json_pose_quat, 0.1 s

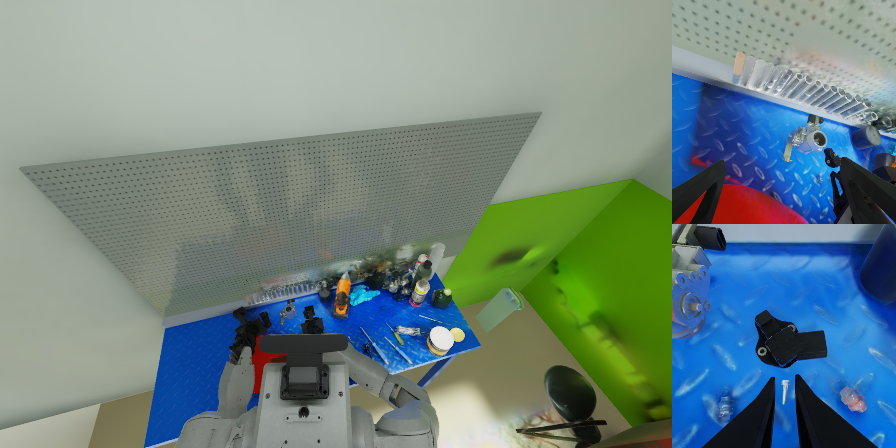R 532 44 14, 68 20 -71, 28 -96 -1, 16. L 452 258 211, 80 2 -60, 32 -86 40, 89. Camera -51 -47 1318, 70 -2 -72, -1 -100 2
{"right": {"position": [0.532, 0.044, 0.014], "rotation": [0.058, -0.915, -0.127, -0.379], "gripper": 0.016}, "left": {"position": [0.452, 0.258, 0.211], "rotation": [0.110, 0.862, 0.243, 0.432], "gripper": 0.089}}

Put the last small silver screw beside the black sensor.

{"right": {"position": [0.529, 0.040, 0.025], "rotation": [0.056, -0.915, -0.127, -0.379], "gripper": 0.015}, "left": {"position": [0.452, 0.258, 0.208]}}
